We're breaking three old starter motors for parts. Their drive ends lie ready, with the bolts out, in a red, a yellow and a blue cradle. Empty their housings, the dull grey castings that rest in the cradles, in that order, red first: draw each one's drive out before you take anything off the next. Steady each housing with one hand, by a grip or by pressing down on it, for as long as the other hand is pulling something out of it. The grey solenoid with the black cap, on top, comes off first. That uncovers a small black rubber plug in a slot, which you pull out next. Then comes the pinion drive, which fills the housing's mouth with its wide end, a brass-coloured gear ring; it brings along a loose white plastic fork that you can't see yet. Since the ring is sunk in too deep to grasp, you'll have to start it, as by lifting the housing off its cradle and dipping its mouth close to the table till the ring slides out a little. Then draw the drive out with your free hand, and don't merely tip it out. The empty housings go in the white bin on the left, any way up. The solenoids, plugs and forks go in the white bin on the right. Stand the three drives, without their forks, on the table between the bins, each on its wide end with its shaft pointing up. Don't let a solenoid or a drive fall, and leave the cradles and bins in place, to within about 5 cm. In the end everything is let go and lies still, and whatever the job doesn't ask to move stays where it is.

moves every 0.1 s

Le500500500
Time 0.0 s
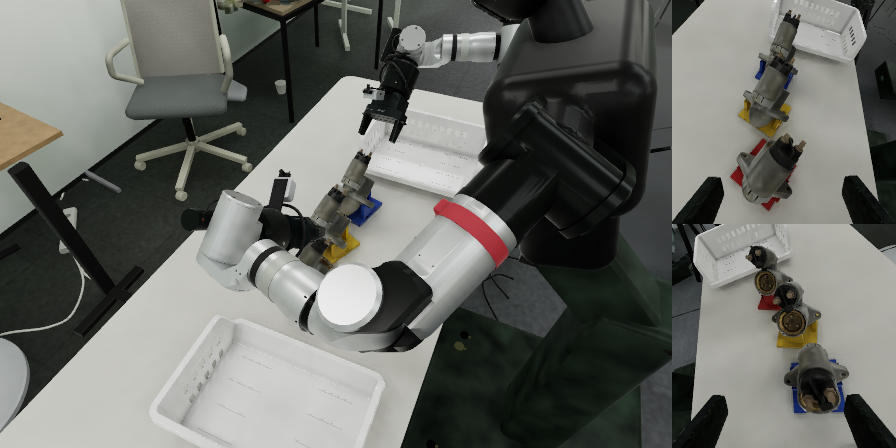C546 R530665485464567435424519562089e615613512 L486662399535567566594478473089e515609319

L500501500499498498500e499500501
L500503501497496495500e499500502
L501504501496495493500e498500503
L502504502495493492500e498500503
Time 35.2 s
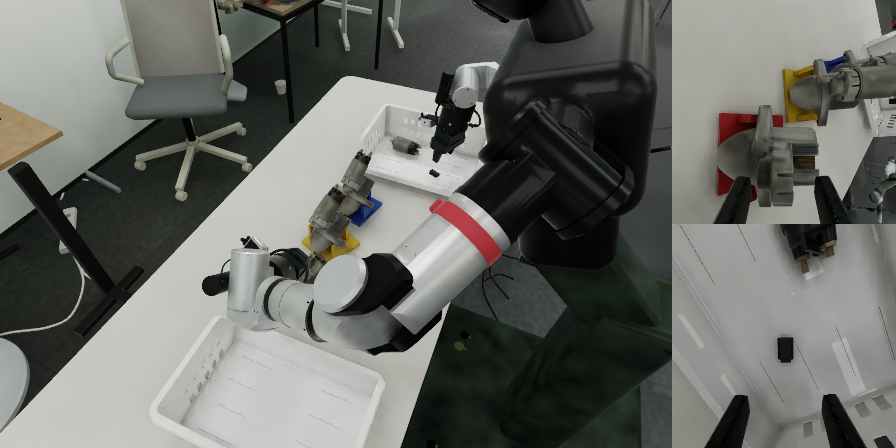C546 R586704517494600506575500566055e648622495 L482692396521570568561436547039e515614324

L500501500500500500460
L500500500500500500469
L501500500500500500485
L501500500500500500485
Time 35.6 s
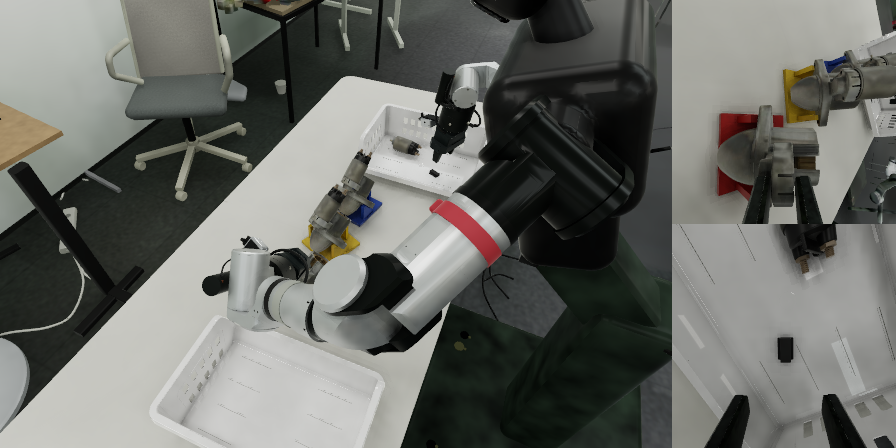C546 R586704517494600506575500566055e648622495 L482692396521570568561436547017e515614324

L500500500500500500485
L500494500
L500488500
L499484500
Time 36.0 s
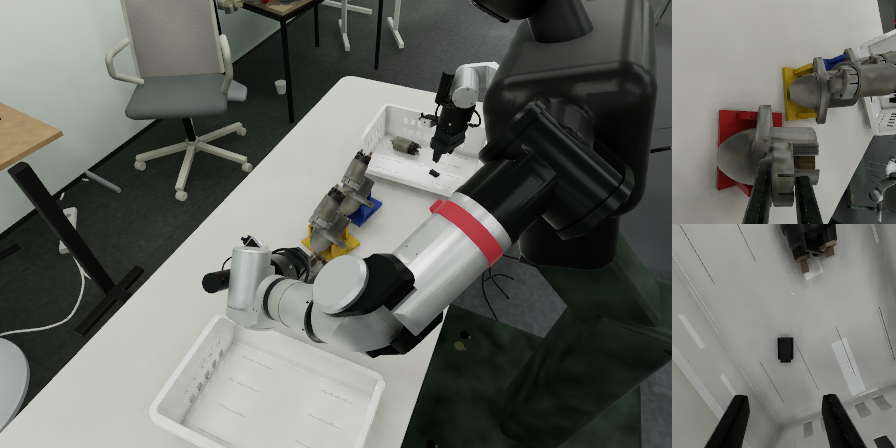C546 R586704517494600506575500566055e648622495 L483691395522571567561436548017e515613323

L498482503
L498481503
L498482503
L497488503
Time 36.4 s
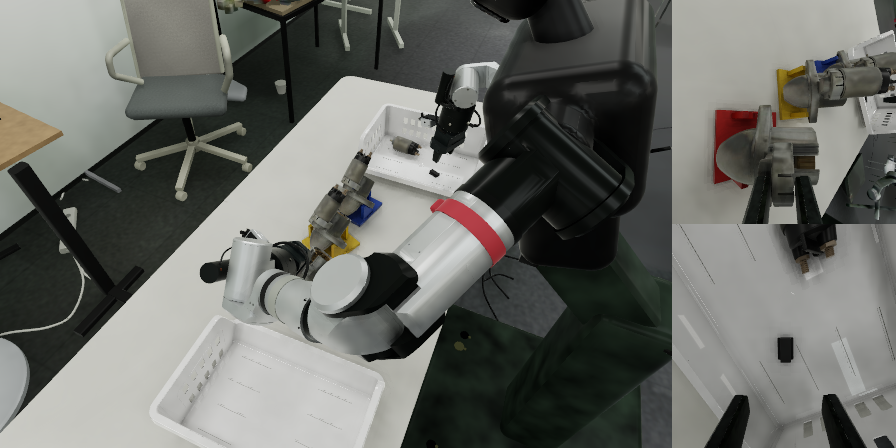C546 R586704517494600506575500566055e648622495 L483686395522571567561436548017e515609320

L497493503
L497495503
L497495503
L498494504
L498494504
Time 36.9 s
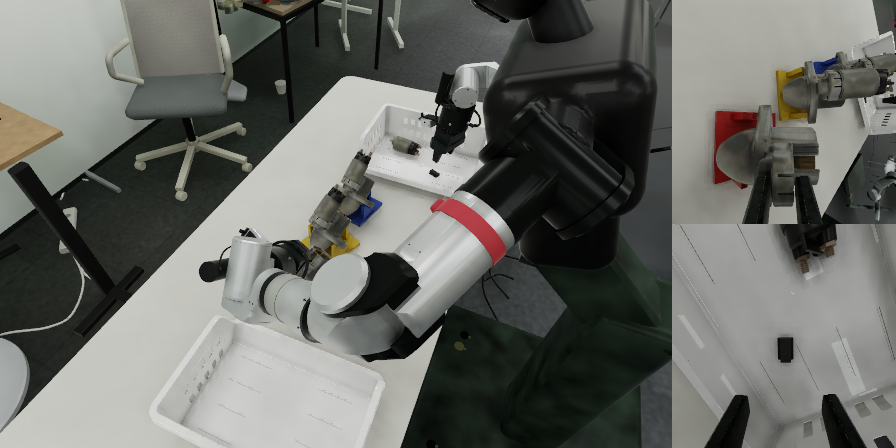C546 R586704517494600506575500566055e648622495 L483685395522571567561436547017e514609320

L498496503
L498498501
L499498501
hold
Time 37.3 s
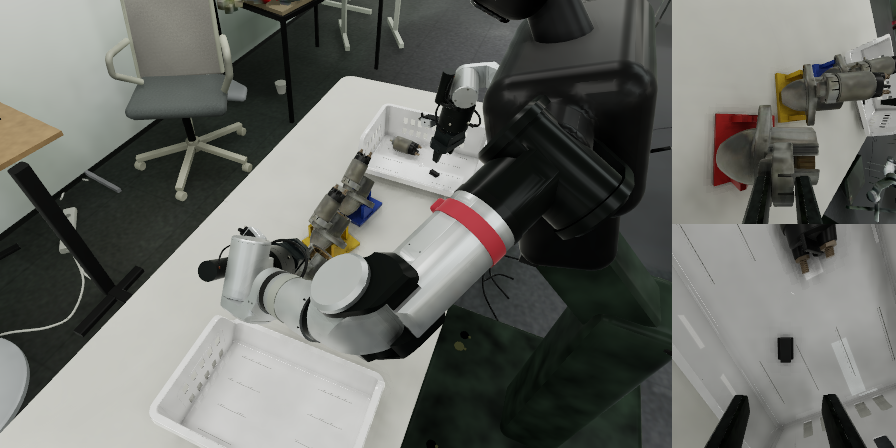C546 R586704517494600506575500566055e648622495 L482684396521570568561436547017e514609320

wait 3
L501497503499501500490e498498501
L503488511499504501490e495495504
L505476520498508502490e491490507
L507465527497511503490e487485510
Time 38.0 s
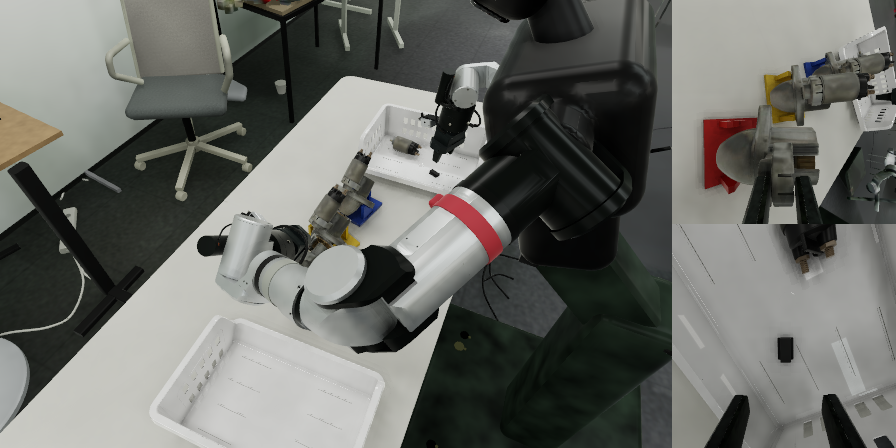C546 R586704517494600506575500566055e648622495 L484677401525572564564438544017e512606322

L508457530496513506490e485480513
L509452529494513509490e484476513
L508449527492512512490e485473514
L505448523491511516490e485471515
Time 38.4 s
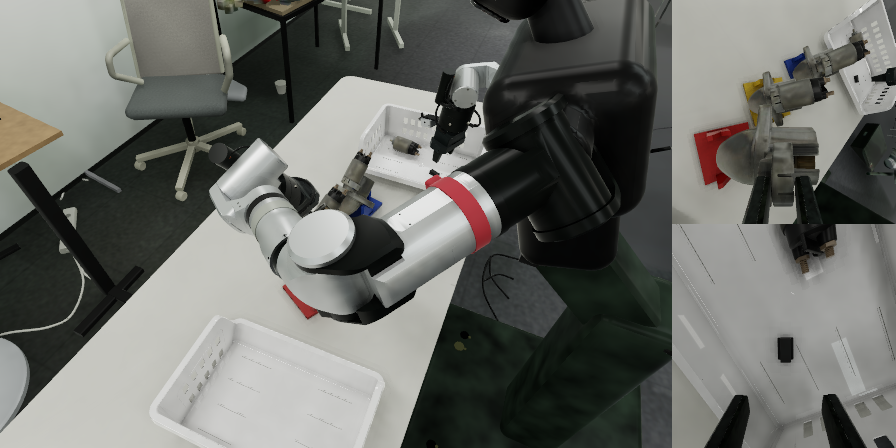C546 R586704517494600506575500566055e648622495 L487658412526582551578451538017e506596327

L502448520491509519490e487469514
L499449516492506520490e490469513
L497451513494503521490e492470510
L495456511496501520490e495473508
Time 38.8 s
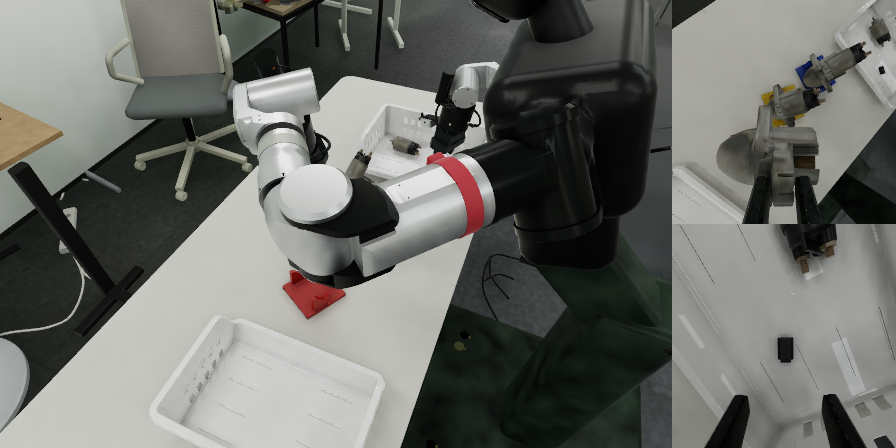C546 R586704517494600506575500566055e648622495 L488640418508591540589475537017e502585332

L495463508498500518490e497477506
L495471506500499514490e498483503
L496483503500499509490e499490502
L497493502500499504490e500496501
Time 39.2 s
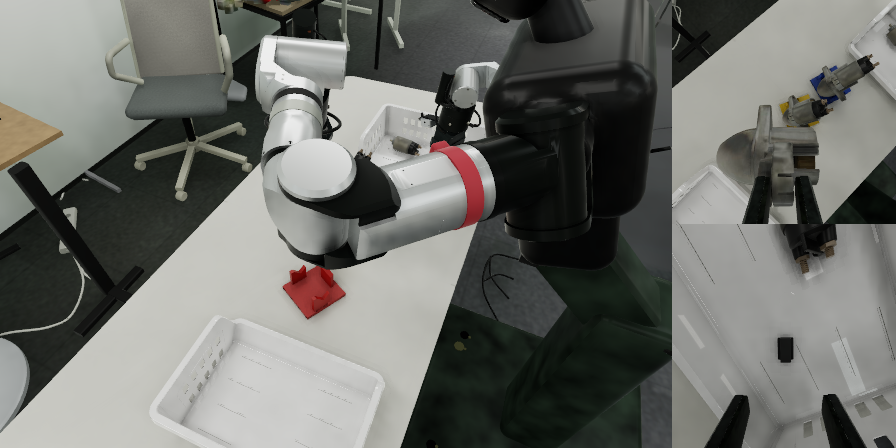C546 R586704517494600506575500566055e648622495 L487628420491592538592493538017e501578333

L497499501
L497500500
L497501500
L497501500
L497501501
L497500501
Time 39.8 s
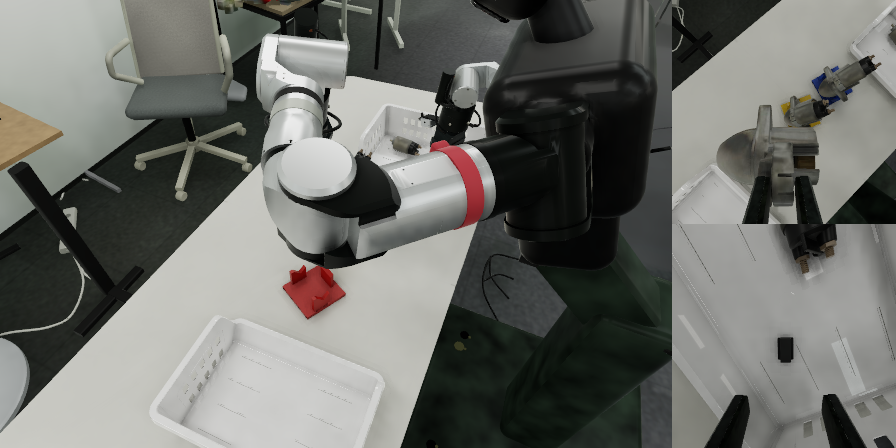C546 R586704517494600506575500566055e648622495 L487628420490592538592494539017e501578333

hold
hold
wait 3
R497500499501498500500e499501500
R490499496504492500500e497501501
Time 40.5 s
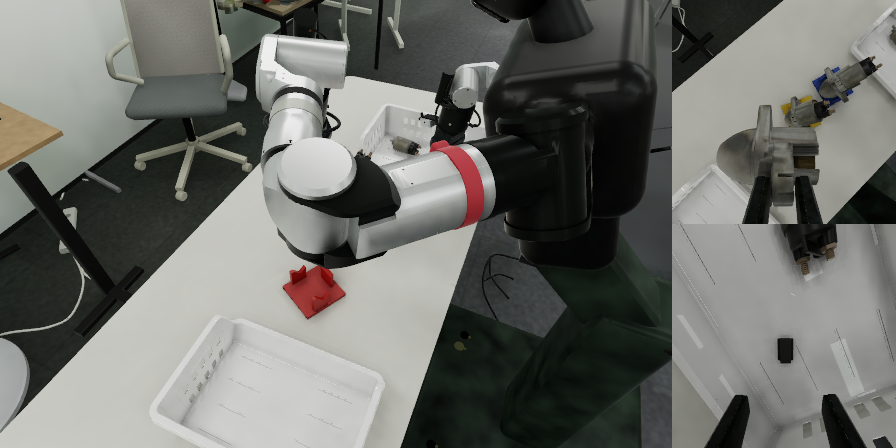C546 R586704517494600507575500567055e648622495 L486628420490592538592494539017e501578333

R480497490508485501500e494502502
R470493485512478502500e492503503
R461488480514473505500e490504503
R454482473516471507500e489504504
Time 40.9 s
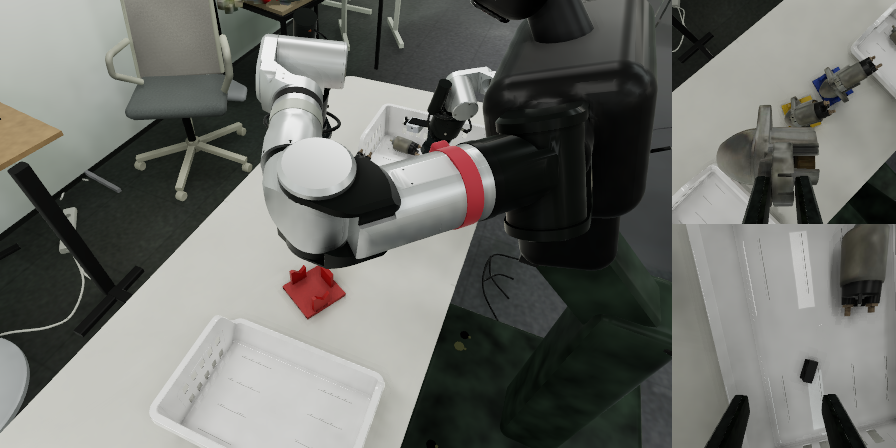C546 R573701511484596523548487587055e645623496 L486628420490592538592494539017e501578333

R451476467516470509500e488503505
R450471461515470511500e488503505
R453467459514473513500e489502504
R459465458512476514500e490502504
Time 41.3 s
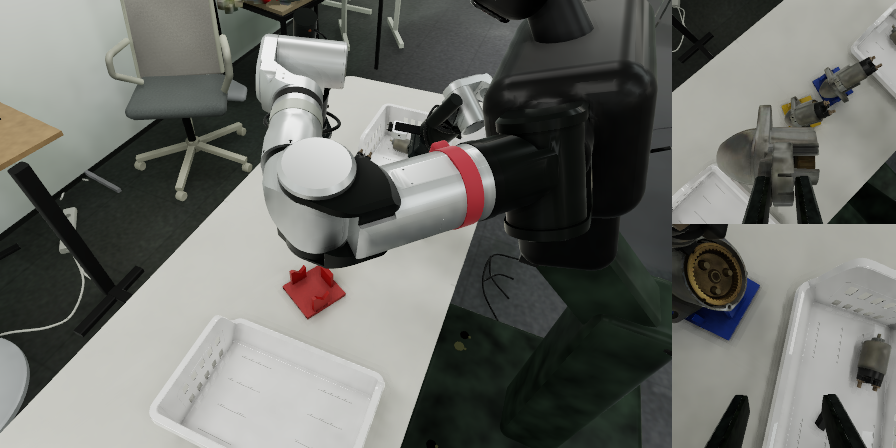C546 R556690497461587532518473595055e641625497 L486628420490592538592494539017e501578333

R468467461509480512500e492501503
R478474469506485509500e494501502
R487483481504492506500e496500502
R495493492502497503500e498500501
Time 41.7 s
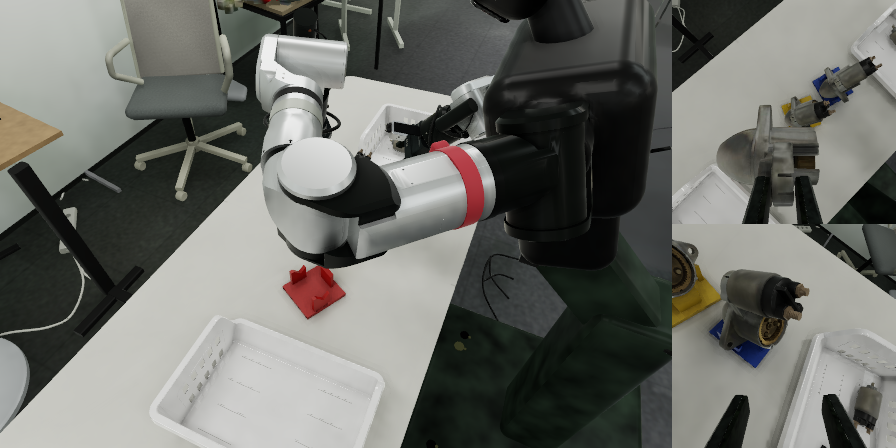C546 R546679485443576530501465594055e638625498 L486628420490592538592494539017e501578333

R499499498
hold
hold
hold
R497500499500499501500e498500501
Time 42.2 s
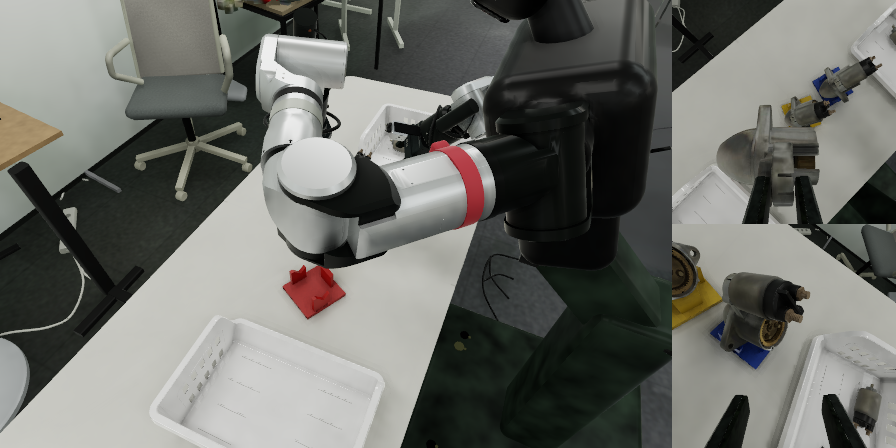C546 R546679484442576530501464593055e638625498 L486628420490592538592494539017e501578333

R489497497503496503500e492501503
R477494494506493505500e484503504
R465489489509490508500e475505505
R456484483513486512500e468506506
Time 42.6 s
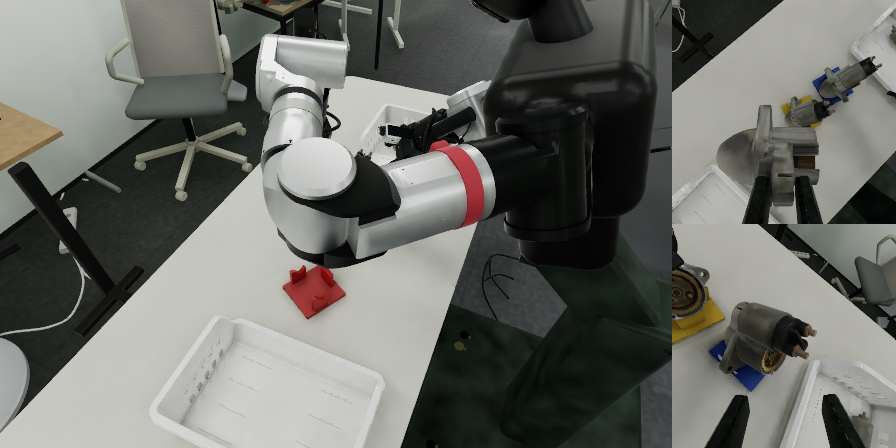C546 R536676481432567530494454589055e631626500 L486628420490592538592494539017e501578333

R451479475515482514500e463504506
R448475468517480515500e458502507
R447470463520477518500e454499506
R450466456522475519500e453495506
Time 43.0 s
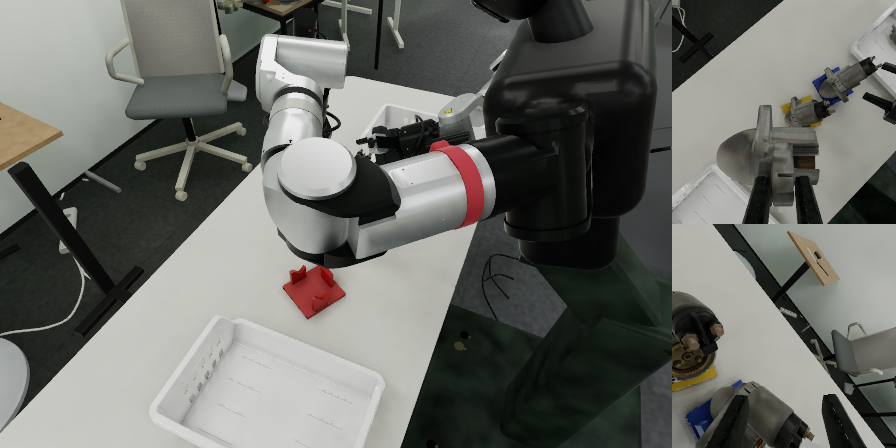C546 R516665467411541520484430570055e614626502 L486628420490592538592494539017e501578333

R457466451523474519500e452491505
R464466446524472519500e452487504
R473470446525472519500e455484503
R482474449525474518500e458482502
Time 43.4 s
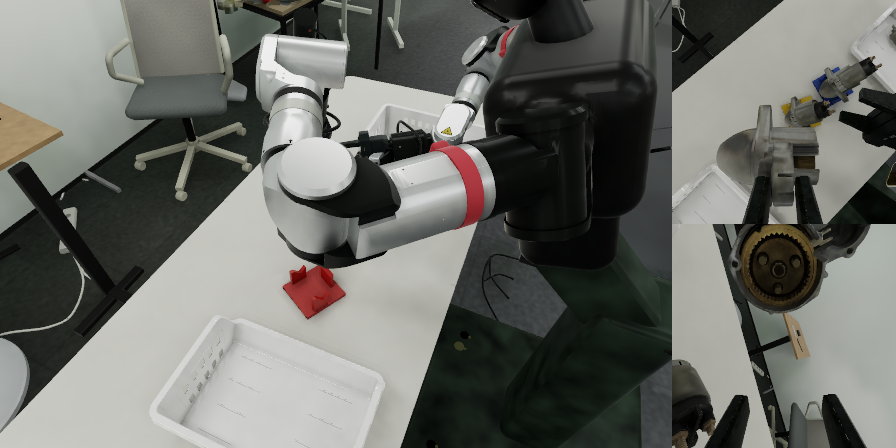C546 R504653446401512492486407535055e597621503 L486628420490592538592494539017e501578333

R489480454523476516500e463481501
R494485460521478514500e469482500
R498491469518482511500e475484499
R500495478513487509500e481487499
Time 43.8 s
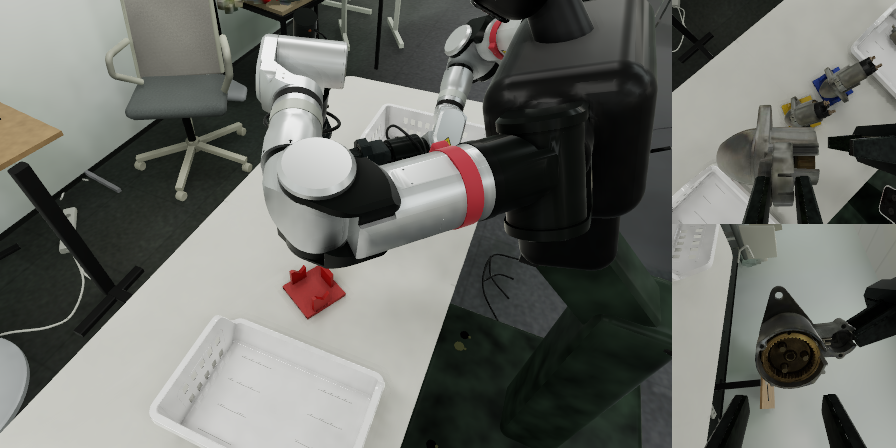C546 R503648431406500465498400506055e586615503 L486628420490592538592494539017e501578333

R500497487508492506500e488492499
R499499494503497502500e495497499
R499499498
hold
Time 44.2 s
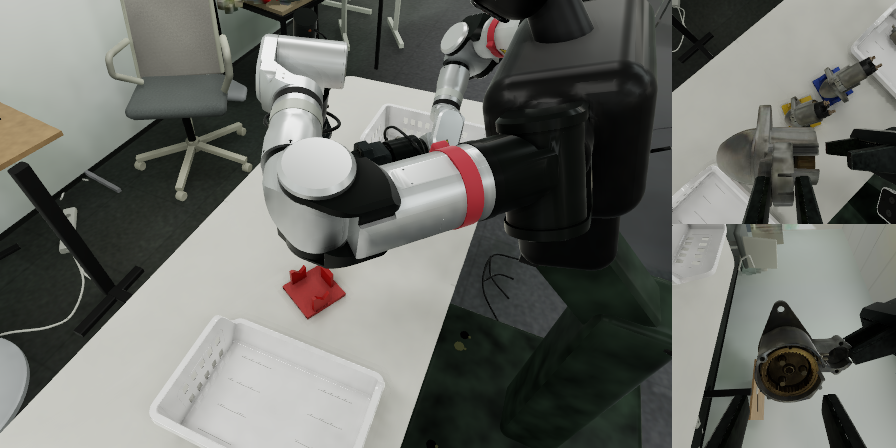C546 R503648429408498461501400501055e583613503 L486628420490592538592494539017e501578333

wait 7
R494500497
R489500496
R486500495
R486501495 L500500499501500500490
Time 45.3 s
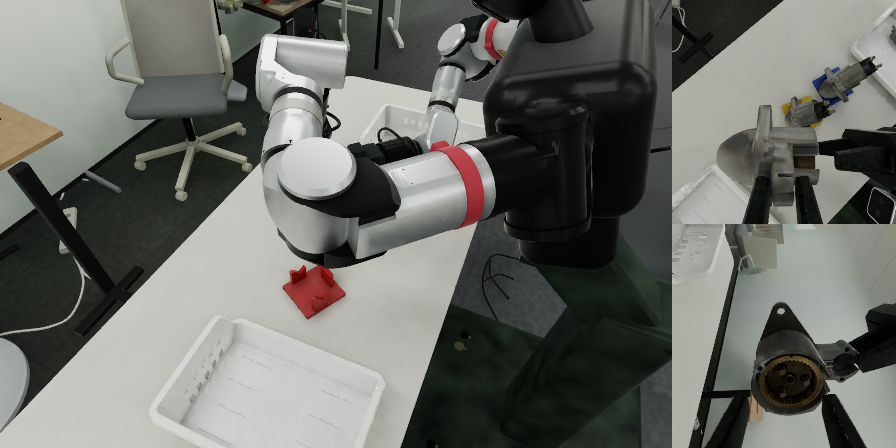C546 R499648427408499461501400501055e581614500 L486628420490592538592494539017e501578334

R487501495500500501500
R493500498497500508500 L505498500498500507490
R497500499494500514500 L509495503495500514490
R500505500496501509500 L510495504496501510490
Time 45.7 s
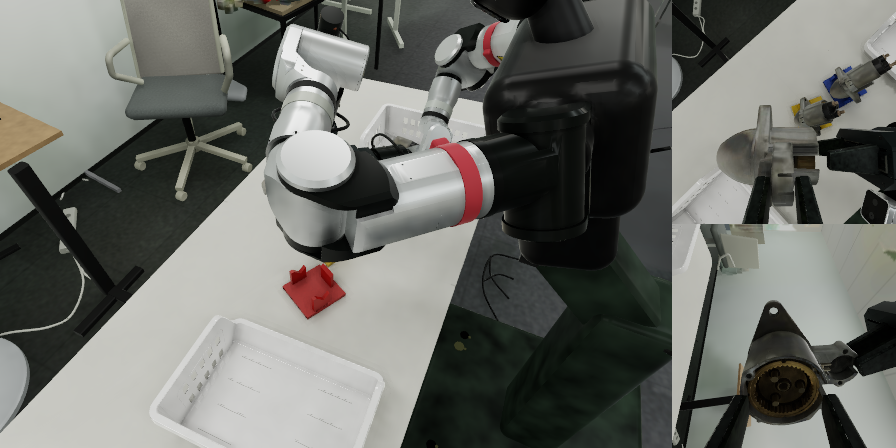C546 R496647427409485461514401506055e579618496 L488626420479592535592506540017e500577336

R501506499497501509500 L510496504496501510490
R500502499495500514500 L510497504495500514490
R501505499496500509500 L510498505496502511490
R501504498496500508500 L509498504496502510490
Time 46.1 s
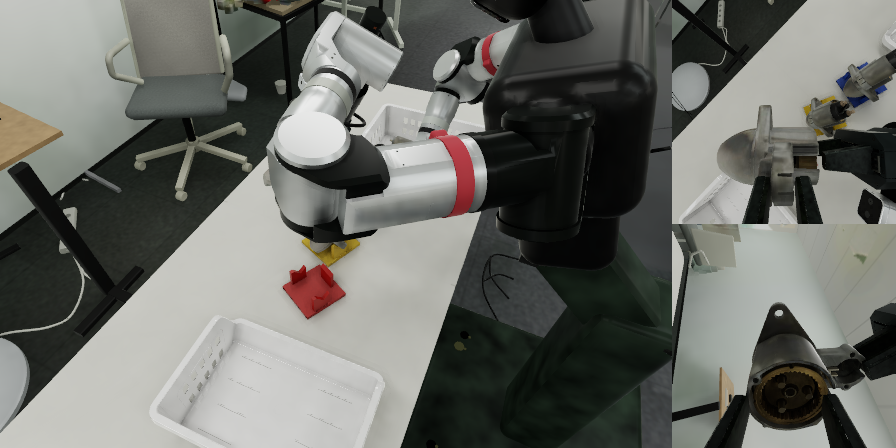C546 R496648427412469463528405512055e579624488 L491625422465589529589523539017e499575343

R500502499495500512500 L509498503495500512490
R500504498496500512500 L511499504495501512490
R501503497496500511500 L510499504495501511490
R501502497496500509500 L508500503496501510490e501487521
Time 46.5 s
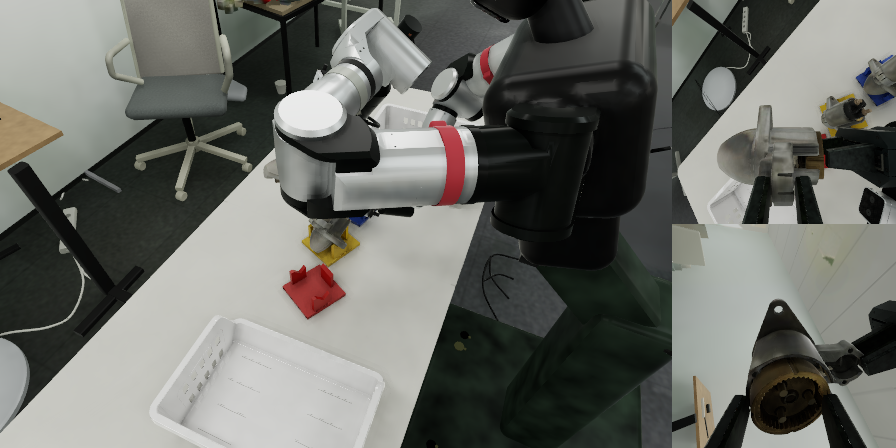C546 R495648427419453466544412518055e577629479 L495625423451584523584539537017e498574351

R501502497497500508500 L508501503497501509490e502484519
R501501497499500502500 L502500501499501503490
R501501497501499497500 L498500499501501497490
R501500501503499493500 L494500497503500493490
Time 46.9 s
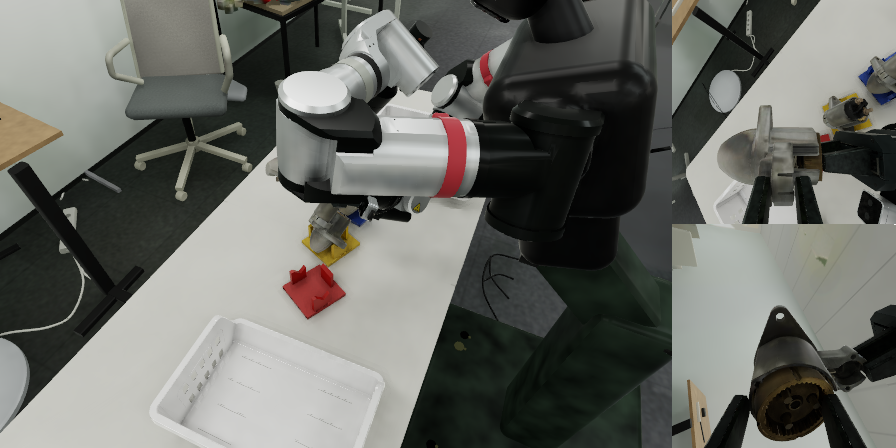C546 R496649425419452466544412519055e577630477 L496625424450584523584541535017e499570352

R501500503504500492500 L493500496503500492490e501493479
R502499503504500490500 L492501496504499490490e502494477
R501499503504500489500 L490501495504499490490
R501499503502500494500e507494516 L493500497503499494490
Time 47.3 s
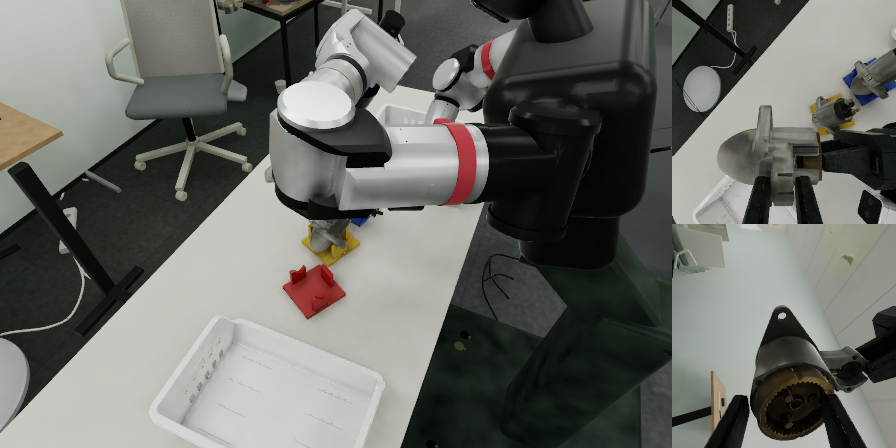C546 R496649426414465464532406514055e579626486 L493625423461588527589528537017e499569344

R501498503502500495500e507496513 L494501497503499494490
R502500502503500492500 L494502497503500492490
R501499504503500492500 L492502496503499492490
R501498504503500493500 L493502497503499493490
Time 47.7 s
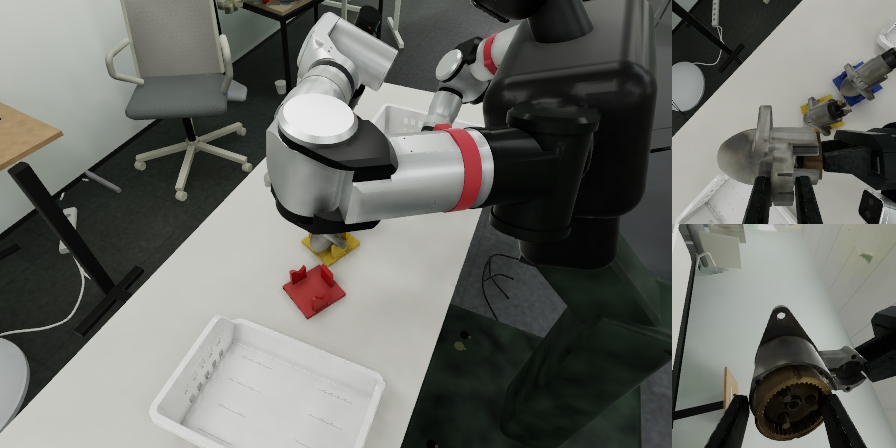C546 R497649426411476462522403510055e581624491 L491626422471590531591517538017e500570339

R501499503502500495500 L494502497503499494490
R501499502502500495500 L495501497502499495490
R501500502502500495500 L495501497502499495490
R502498503502500496500 L495501498503499495490
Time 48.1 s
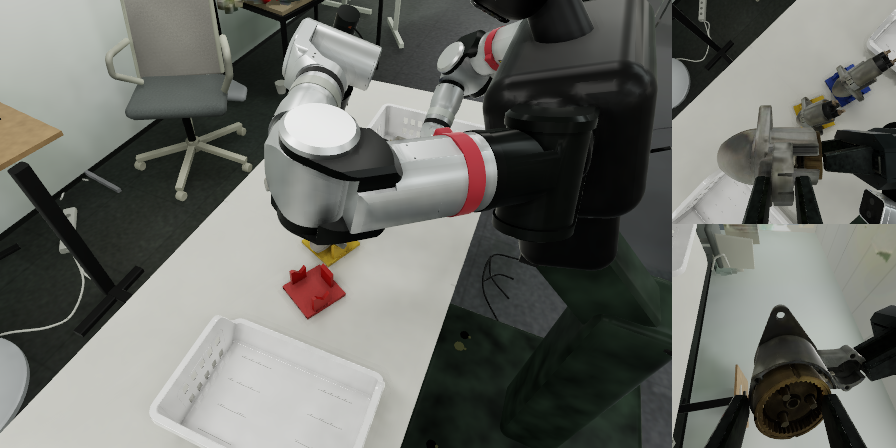C546 R497649426409484461515401507055e582621495 L489626421477591534592508538017e500570336

R502499503502501496500 L495502498502499495490
R501499502502501496500 L495502498502500496490
R501499502502500496500 L496501498502500496490
R501499502501500495500 L496501498502499495490
